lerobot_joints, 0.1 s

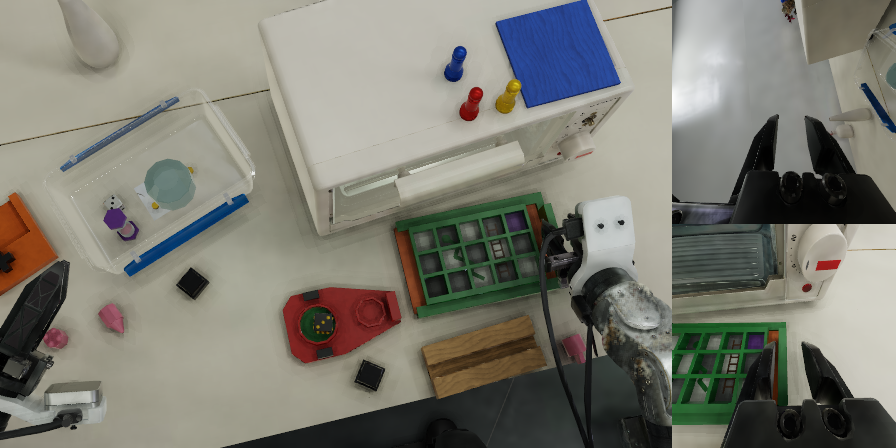R joints -6 -40 -19 -19 51 54 -5, 294 -264 32, 80 2 -61, 0 -100 -3, 25. L joints 8 85 15 0 34 -36 32, 303 210 223, 77 -63 11, 27 17 -95, 25. Camera 142 16 819, 25 -5 -97, -21 -98 0
{"right_j1.pos": -5.9, "right_j2.pos": -40.3, "right_j3.pos": -19.0, "right_j4.pos": -19.1, "right_j5.pos": 51.3, "right_j6.pos": 54.1, "right_j7.pos": -5.1, "right_grip.pos": 31, "left_j1.pos": 7.6, "left_j2.pos": 85.3, "left_j3.pos": 15.1, "left_j4.pos": -0.1, "left_j5.pos": 34.2, "left_j6.pos": -35.8, "left_j7.pos": 32.5, "left_grip.pos": 31}

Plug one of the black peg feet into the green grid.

{"right_j1.pos": -6.6, "right_j2.pos": -42.4, "right_j3.pos": -26.2, "right_j4.pos": -25.1, "right_j5.pos": 60.0, "right_j6.pos": 62.8, "right_j7.pos": -10.0, "right_grip.pos": 32, "left_j1.pos": -11.6, "left_j2.pos": 85.8, "left_j3.pos": -6.7, "left_j4.pos": 6.5, "left_j5.pos": 27.1, "left_j6.pos": -41.0, "left_j7.pos": 23.7, "left_grip.pos": 39}
